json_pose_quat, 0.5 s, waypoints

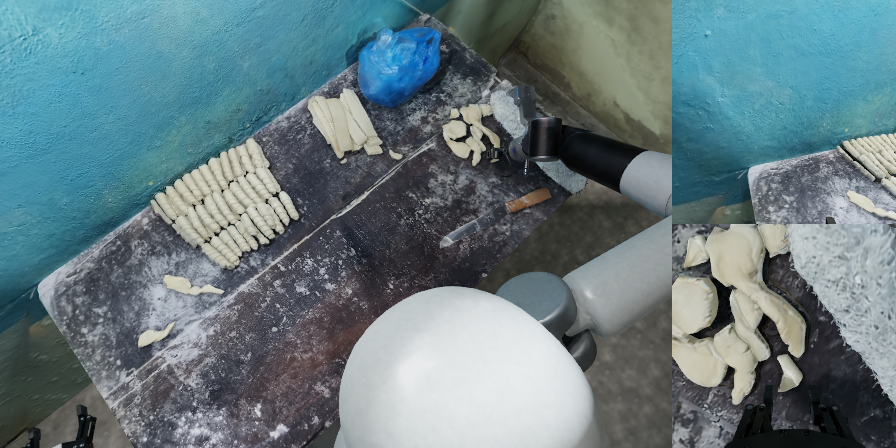R 280 -643 41, 28 -29 -92, -71 -71 1, 34. L 395 432 249, 93 -25 -28, -26 -97 0, 69. Camera 133 59 1021, 27 -24 -93, -66 -75 0
{"right": {"position": [0.280, -0.643, 0.041], "rotation": [0.081, 0.905, -0.373, 0.188], "gripper": 0.034}, "left": {"position": [0.395, 0.432, 0.249], "rotation": [0.078, 0.794, -0.104, 0.594], "gripper": 0.069}}

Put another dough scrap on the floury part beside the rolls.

{"right": {"position": [0.285, -0.647, 0.029], "rotation": [0.077, 0.909, -0.361, 0.193]}}
